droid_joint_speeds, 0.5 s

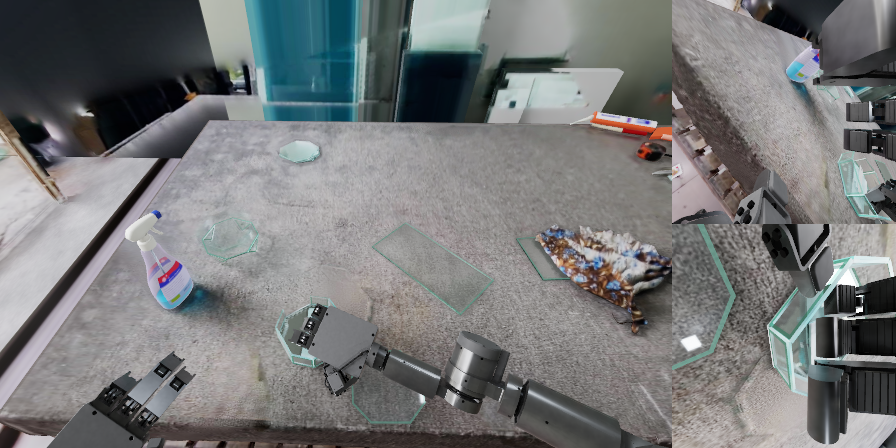R joints -88 93 -146 80 135 -10 24, 366 35 25, 20 14 -97, -80 -55 -24, 0, tips -61 -84 119, -60 -94 118, -31 -91 90, -6 -90 65. L joints -31 -99 -119 110 -138 -85 -23, 230 300 103, 45 -2 -89, 88 -15 44, 79, tips -60 69 138, -74 156 130, -52 182 130, -11 105 32. Torso joints 55. Base. Camera 58 1 696, 72 0 -69, 0 -100 -1

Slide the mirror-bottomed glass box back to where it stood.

[0.23, -0.17, -0.03, -0.14, 0.08, -0.28, 0.18, 1.00, 0.000, -0.002, -0.002, -0.001, -0.002, 0.002, 0.000, -0.001, 0.002, 0.000, 0.000, 0.000, 0.00, 0.00, 0.00, 0.00, 0.00, 0.00, 0.00, 0.37, 0.000, 0.000, 0.000, 0.000, 0.000, 0.000, -0.001, 0.002, 0.000, 0.000, 0.000, 0.000, 0.000, 0.000, 0.000, 0.000]
